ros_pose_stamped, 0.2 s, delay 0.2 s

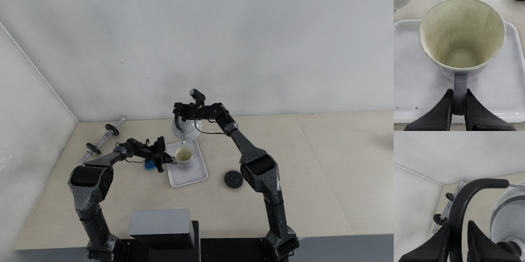R 517 62 281, 47 77 -43, 24 -57 -78, 20. L 386 117 78, 16 -62 -77, -97 -24 -1, 12. Camera -83 -31 887, 62 1 -78, -2 -100 -3
right_pose: {position: {x: 0.5174, y: 0.0616, z: 0.2807}, orientation: {x: -0.844, y: 0.007, z: -0.273, w: 0.461}}
right_gripper: {position: 0.0196}
left_pose: {position: {x: 0.3855, y: 0.1175, z: 0.0784}, orientation: {x: 0.738, y: -0.582, z: 0.270, w: 0.209}}
left_gripper: {position: 0.0124}

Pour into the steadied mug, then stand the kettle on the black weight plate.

right_pose: {position: {x: 0.5326, y: 0.0049, z: 0.3174}, orientation: {x: -0.842, y: 0.080, z: -0.224, w: 0.484}}
right_gripper: {position: 0.0061}
left_pose: {position: {x: 0.3856, y: 0.1174, z: 0.0785}, orientation: {x: 0.738, y: -0.582, z: 0.271, w: 0.209}}
left_gripper: {position: 0.0097}
